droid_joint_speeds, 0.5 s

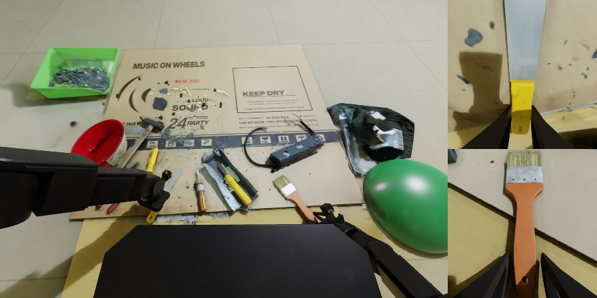R joints 12 27 16 -61 -7 23 -4, 360 -285 18, 59 38 -71, 54 -84 0, 38. L joints 43 -32 -111 62 88 18 -43, 399 275 23, -21 9 -97, -38 -92 0, 21. Torso joints 327. Base. Camera 218 25 757, 50 0 -86, 0 -100 -1

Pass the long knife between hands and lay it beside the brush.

[0.13, 0.05, -0.10, -0.42, -0.14, 0.00, 0.36, 0.48, 0.09, -0.12, 0.02, 0.31, 0.07, 0.23, -0.11, 0.90, 0.000, 0.000, 0.000, 0.002]
